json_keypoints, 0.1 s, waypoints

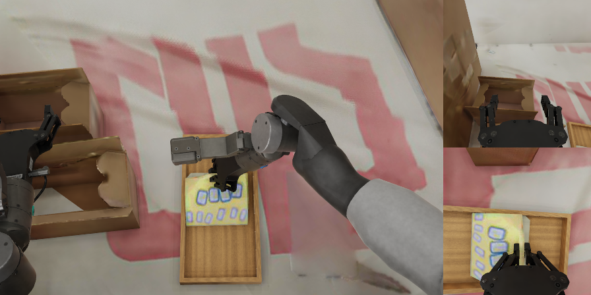R 484 -54 44, 23 36 -90, 96 -22 15, 9. L 565 216 307, 94 -17 -30, -16 -99 4, 72. Camera 108 58 1034, 39 -13 -91, -32 -95 0
{"right": {"points": [457.2, -97.2, 152.0, 470.7, -50.6, 41.4, 498.2, -57.0, 45.7]}, "left": {"points": [452.8, 236.2, 343.1, 557.8, 170.7, 308.4, 572.9, 261.8, 305.1]}}

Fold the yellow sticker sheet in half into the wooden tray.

{"right": {"points": [464.9, -99.6, 140.4, 482.4, -55.8, 29.5, 501.6, -60.3, 32.6]}}
